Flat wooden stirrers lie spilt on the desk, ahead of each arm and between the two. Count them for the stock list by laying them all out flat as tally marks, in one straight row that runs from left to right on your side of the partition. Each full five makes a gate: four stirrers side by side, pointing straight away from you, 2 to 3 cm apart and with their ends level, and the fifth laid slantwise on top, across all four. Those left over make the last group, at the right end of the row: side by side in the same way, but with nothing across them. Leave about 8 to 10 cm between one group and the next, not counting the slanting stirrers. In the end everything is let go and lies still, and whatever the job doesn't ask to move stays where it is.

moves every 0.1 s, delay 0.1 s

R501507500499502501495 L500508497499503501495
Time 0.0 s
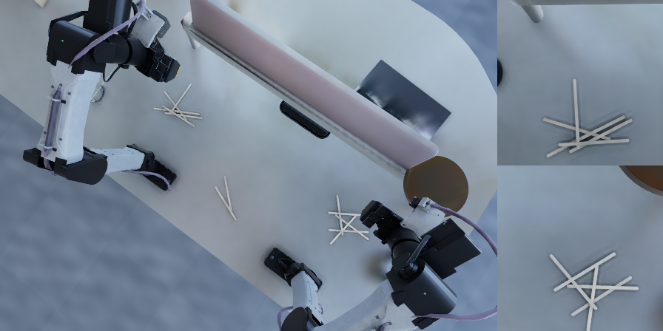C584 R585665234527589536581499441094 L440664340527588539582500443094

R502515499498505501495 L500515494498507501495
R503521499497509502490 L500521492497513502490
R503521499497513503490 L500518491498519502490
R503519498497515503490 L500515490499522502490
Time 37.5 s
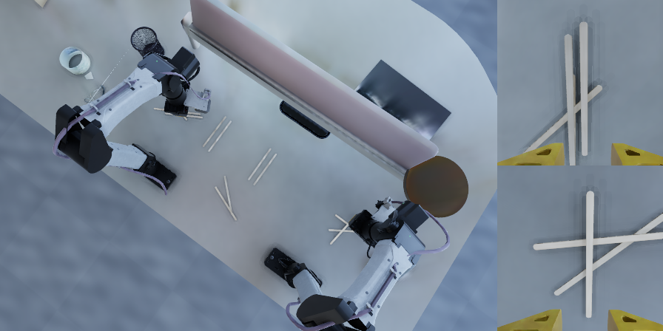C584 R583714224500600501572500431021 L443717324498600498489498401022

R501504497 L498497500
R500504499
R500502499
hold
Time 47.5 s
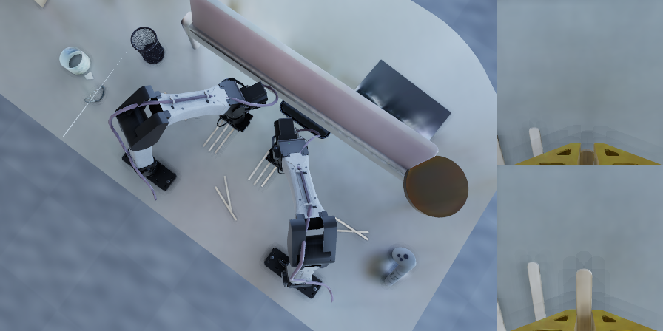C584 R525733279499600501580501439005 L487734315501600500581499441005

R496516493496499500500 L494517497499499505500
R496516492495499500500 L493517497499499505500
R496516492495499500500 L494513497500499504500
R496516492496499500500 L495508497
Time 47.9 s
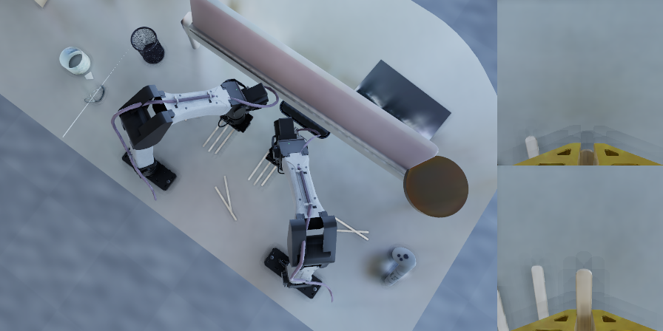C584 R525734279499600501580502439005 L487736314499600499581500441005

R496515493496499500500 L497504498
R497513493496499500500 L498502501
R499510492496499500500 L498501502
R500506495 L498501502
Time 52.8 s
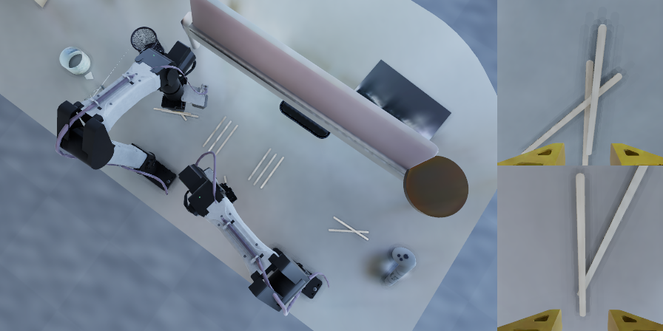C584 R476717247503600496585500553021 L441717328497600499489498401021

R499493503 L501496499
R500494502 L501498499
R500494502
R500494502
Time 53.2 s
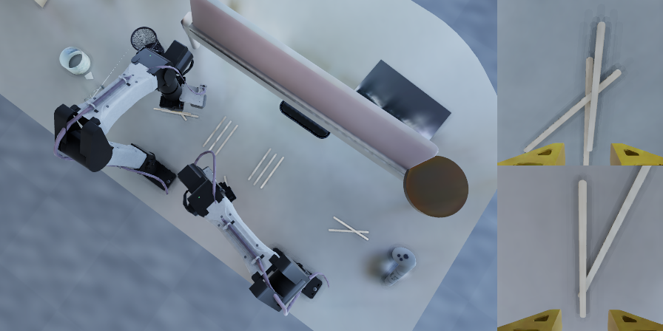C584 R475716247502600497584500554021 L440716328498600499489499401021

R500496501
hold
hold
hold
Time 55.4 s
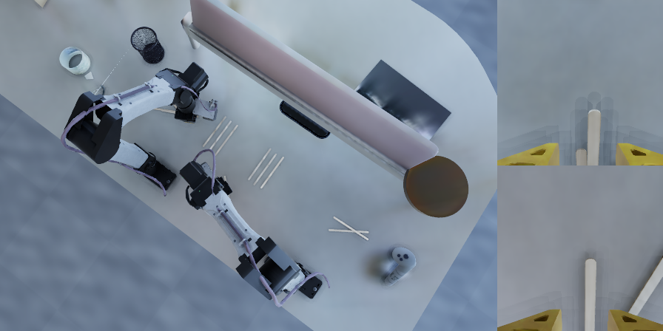C584 R470732253497600503584502554021 L447735325500600501484501401027

R511527491494501495500 L500515494498500503500
R510524492495501495500 L500512494498500503500
R510522492495501495500 L500510495498500502500
R510522493495501495500 L500509495
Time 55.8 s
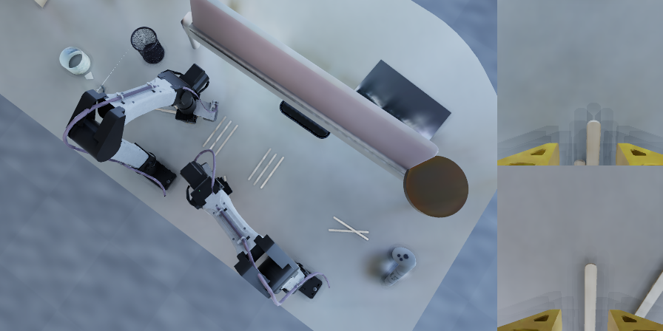C584 R470734253497600502584501554021 L447737324500600500483500401027

R509522493495501496500 L500509495
R509521493495501496500 L499509495498500502500
R509518493496500496500 L500507495
R505510496498500498500 L500504498
R502503499
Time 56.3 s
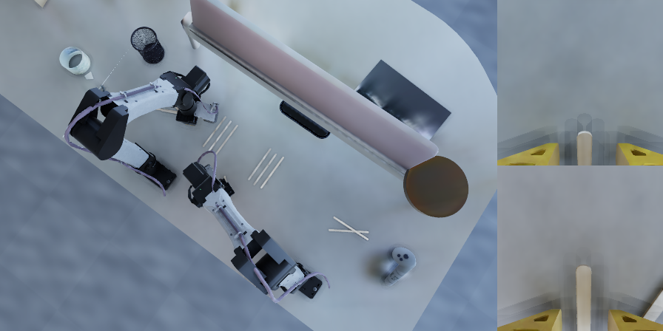C584 R472738251501600498585500553021 L447739323499600499483499401027

hold
R501502500
R501502500
R501502500
R501502499
R501502499
R501502499
R501502499
R501502500
R501502500
R501502499500500500495 L500501500500500501495
R501503500500500500495 L500502500500500501495
R500502499500500500490 L500502499500500501490
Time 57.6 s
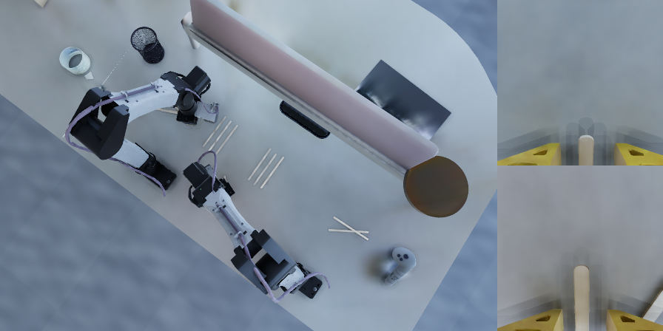C584 R473739252501600498585500553018 L447739324499600499483499401024

R501502499499500499491 L499502498499500501490
R499499500500500500493 L499502497499500500491
R497495503501500501495 L499501496498501500493
R502488505502500502495 L501498498499501500494
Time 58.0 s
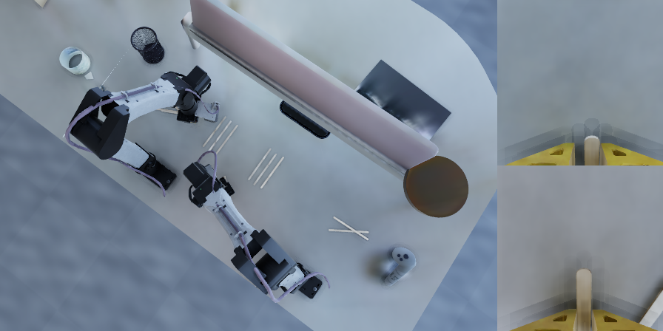C584 R472739252501600499585500553005 L447739324499600501483500401009

R507480507502500502500 L503495501500501499495
R519475509502505502500 L509488502501500498495
R528471510503510503500 L514481502502500497500
R533470511504515503505 L523476502503495496500
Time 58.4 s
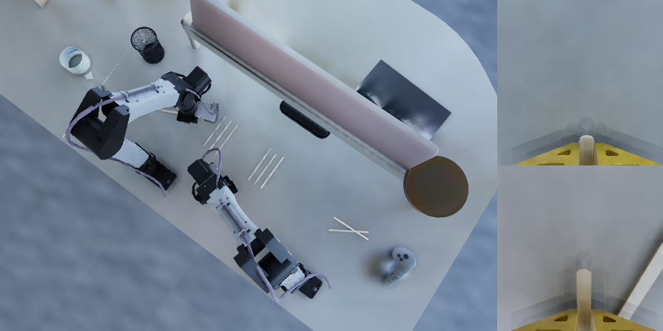C584 R477738254501600498587500550005 L447739323497600499483499401005

R535472510503518503500 L532473504504489495505
R536476508502520503500 L535475502504483495500
R537479506502521502500 L536478500504477495500
R537480506502522502500 L534482498502474496500
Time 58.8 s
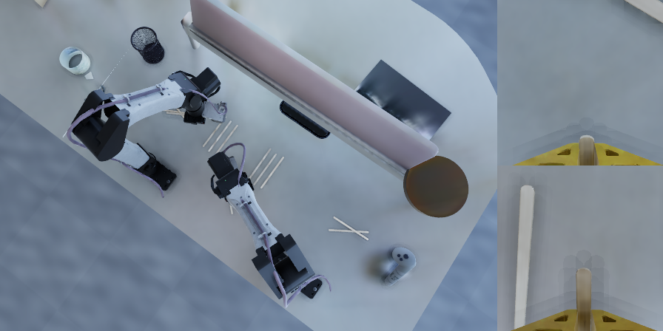C584 R490733257500600499594500534005 L455734321498600500490500400005

R537481506502522502500 L534484497501472497500
R538483506502522502500 L534485497502472497500
R538484505502522502500 L535486496502472497500
R537485505502522502500 L534487496502471497500
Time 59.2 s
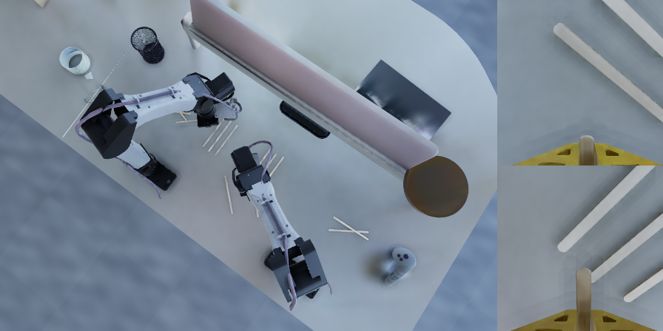C584 R504731259500600498599500511005 L464732318498600500513500401005

R537486505502522502500 L534488496501471497500
R537487505502522501500 L534489496501471497500
R537487505502522501500 L534489495501471497500
R538488505502522501500 L535491495501471497500
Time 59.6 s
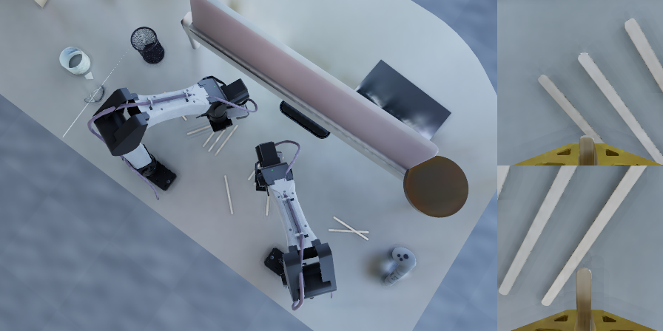C584 R517731260500600497599500488005 L473732315497600500538501407005

R538489506502522501500 L535492494501472497500
R538492505502522500500 L535494494501472497500
R536494505502521500500 L533495494501473497500
R523494504502515500500 L525494497501479497500
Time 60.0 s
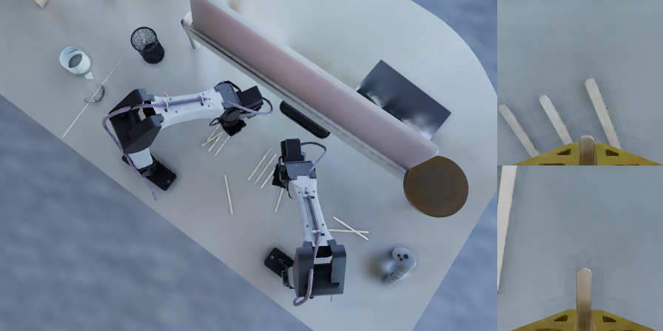C584 R531731262499600497594499465005 L483733311496600499560502420005

R520498504501513500500 L520496499501481497500
R518501504501513500500 L518498500501482497500
R519504505501513500500 L519499499501483497500
R514503504501511500500 L517498500501487497500
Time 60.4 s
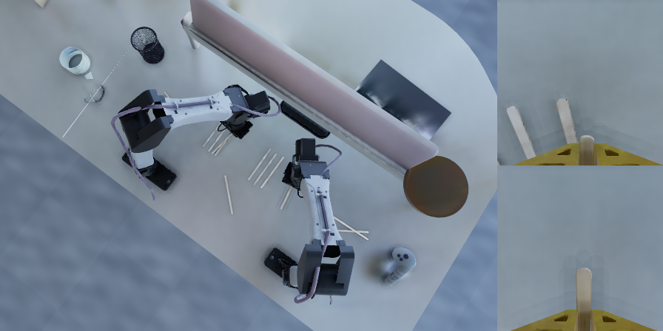C584 R538732262499600497588499452005 L486735309495600498573503432005

R509505503501509500500 L516497502502490497500
R506506503501508500500 L515496504502493496500
R505507502500508500500 L514497505502495496500
R504506501499507500500 L513497505502496496500
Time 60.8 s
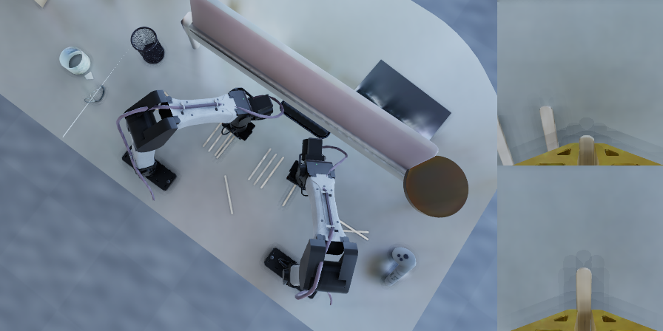C584 R542734263499600498584500445005 L488737308494600497579504439005

R503503501500506500500 L512495504502497496500
R502504501501504500500 L511496504502498496500
R501505501501503500500 L510497504502499496500
R500503501 L508497504502499497500
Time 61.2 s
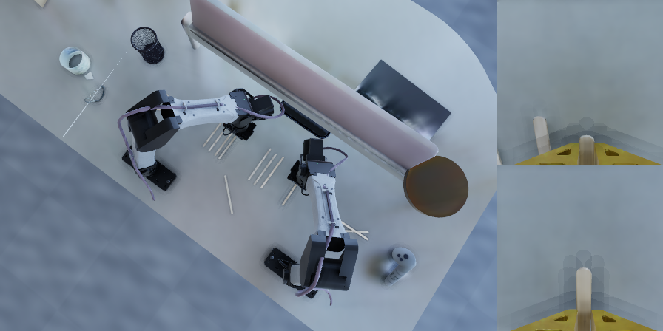C584 R543736263499600498582500443005 L489738308495600498581503441005

R500502501 L506498503
R500501501 L505498503
L505498503
L505497502
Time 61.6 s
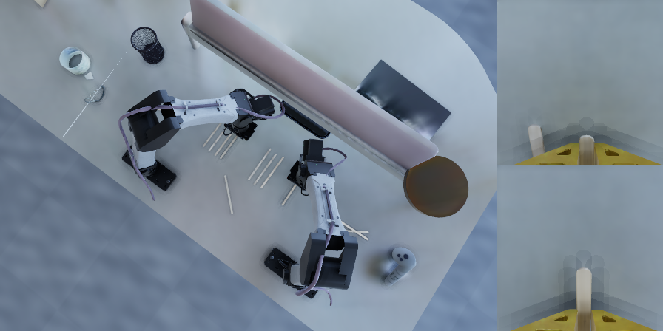C584 R542738263499600498582500442005 L490739308496600498581502442005

R500499502 L504497502
R500499502 L504497502
R500499502 L504496503
R501498502 L503496502
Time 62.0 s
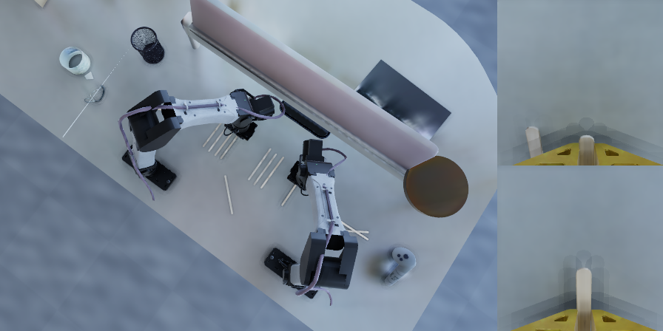C584 R542738263499600497581499442005 L490739308496600498581502442005

R501498502 L504497502
R500498502 L504497502
R500498502 L504496502
R500498502 L503497502
R500498502 L503497502
R500499502 L503497502
R500498502 L503497501
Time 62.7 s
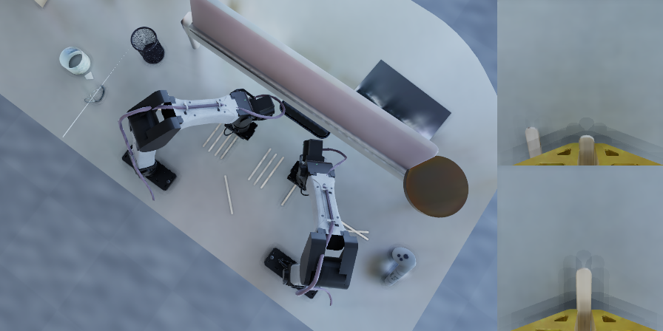C584 R543738263499600497581499441005 L490739309496600499581502442005

R500498502 L502498501
R500499502
R500499502
R500499502
R500498502500500500517 L500499500500500500517
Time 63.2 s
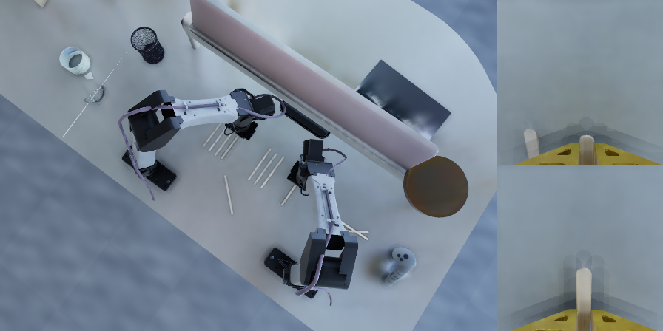C584 R543738263499600497581499441005 L491738309497600499582502442005

R500498502500500500517 L500499500500500500517
R500498501500500500511 L500498500500500500510
hold
R496491503502500500500 L499489504501500498500
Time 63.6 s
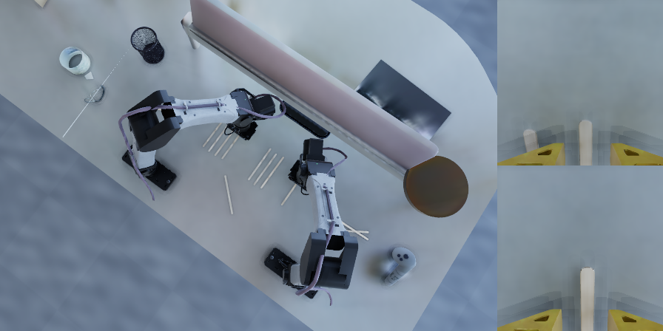C584 R543737264499600498580500441021 L491738309497600499582502442021

R492482508504500499500 L499480508501500496500
R483475507504496499500 L488473513501494495500
R473470504505493499500 L478468516501489495500
R466470501505489499500 L467471519500483497500
R464471501505488499500 L457481517499479500500
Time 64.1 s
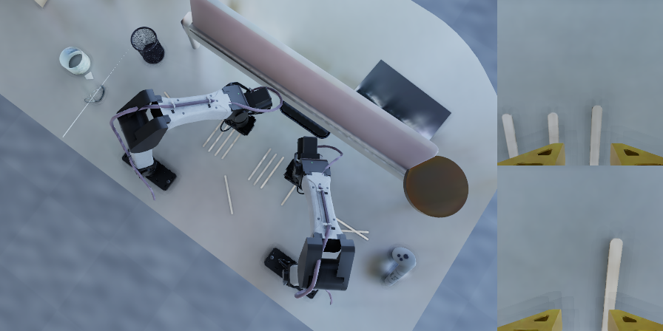C584 R537733264499600498583500444021 L489730312503600501585498447021

R463475499504487499500 L453489514497477502500
R463477497503487499500 L452491513497476502500
R463478496503486500500 L452490514497476502500
R463478496503486500500 L452491513497476502500
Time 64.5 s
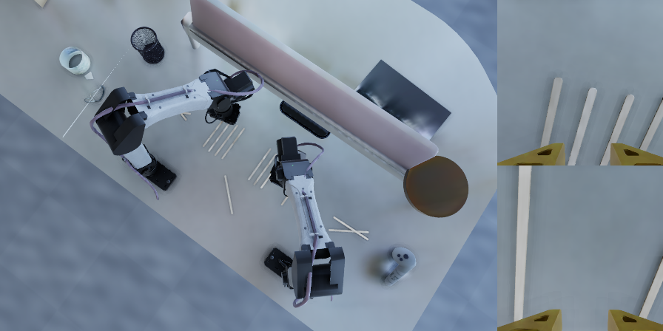C584 R525727263499600498591500458021 L477725318503600501595498467021

R462479496503486500500 L452492513497476501500
R460480495503486500500 L452494511497476501500
R460481495503486500500 L452494511497476502500
R461483494503487500500 L452495510497477502500
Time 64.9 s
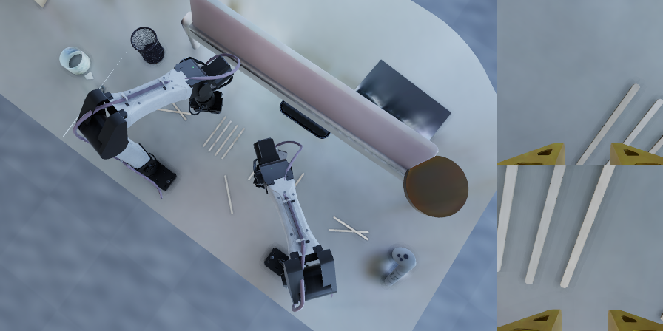C584 R513723261500600497596499473021 L463721325502600501600498492021

R461485494502487500500 L453496510497477502500
R461487493501487500500 L452497509497477501500
R461489494501487500500 L453497509497477501500
R461493493500487500500 L453497508497477501500
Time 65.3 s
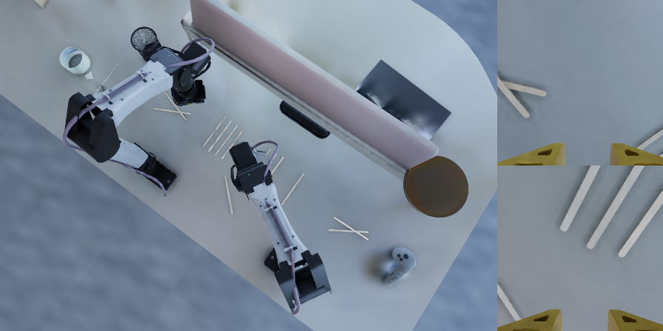C584 R500718259500600499599500488021 L450718330501600501598499517021

R475497494499491499500 L468500503497485501500
R477497494499491499500 L471501501497486501500
R478497495499492500500 L471501500497487501500
R475497495499490500500 L469500502497485501500
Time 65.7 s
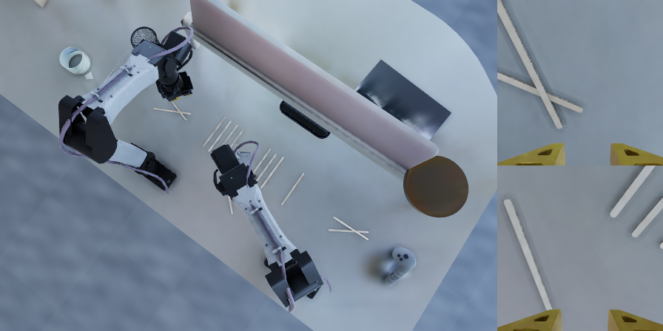C584 R491717257500600499600500498021 L440717334500600500594499535021

R483499495499493500500 L478500499498490501500
R486499496499493500500 L482500498498490501500
R487499496500492500500 L482499499498490500500
R485499496500491500500 L481499500499489500500
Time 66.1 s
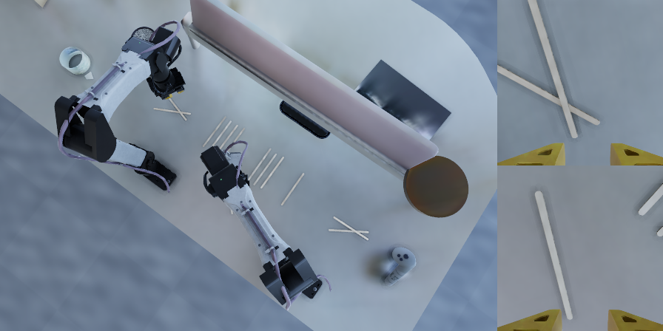C584 R486716257500600499600500504021 L434716336500600499589500545021

R486499495500491499500 L484498500499490500500
R488500496499492499500 L487498499499491500500
R492500497499494499500 L490498499499493500500
R492500497499493500500 L490498500500492500500
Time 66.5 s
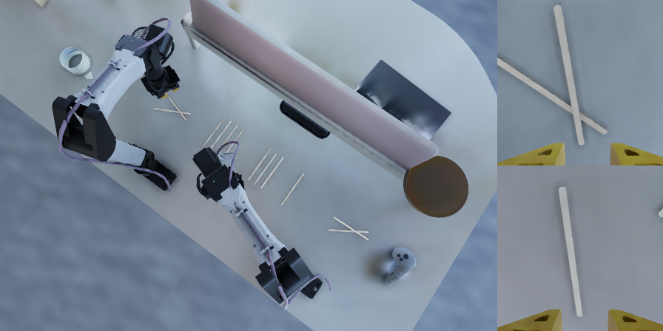C584 R482715256500600499600500509021 L431716337500600498585501553021

R492500496500492500500 L489497500500491500500
R490500496500491500500 L487497501500490500500
R492500496500492499500 L489497500500492500500
R494500497499494499500 L492497499500495500500
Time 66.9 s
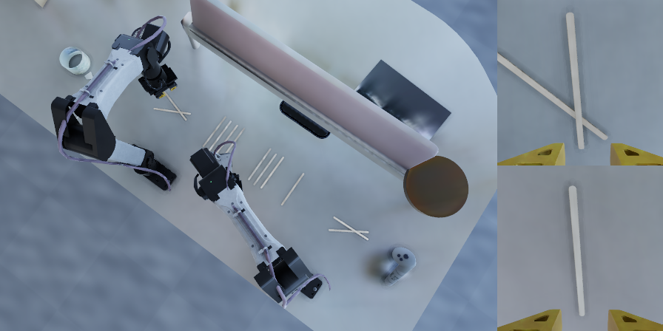C584 R480715256500600499599500514021 L428716338500600498581501559021

R496501497499496499500 L495497499500497500500
R497501497499496500500 L495497499
R497501497500497500500 L495497499
R497501497500497500500 L495497499
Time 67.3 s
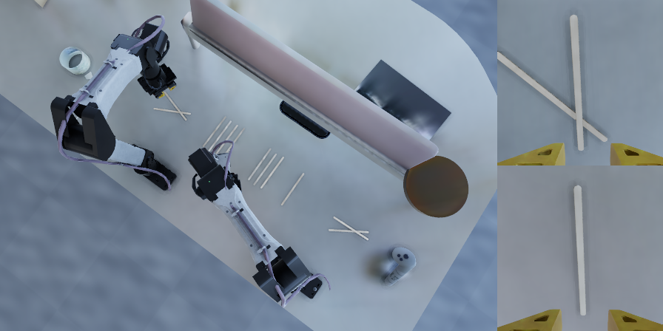C584 R480715256500600498599500515021 L428716338500600498580501560021

R498501497 L496497499
R499501497 L498498500
hold
hold
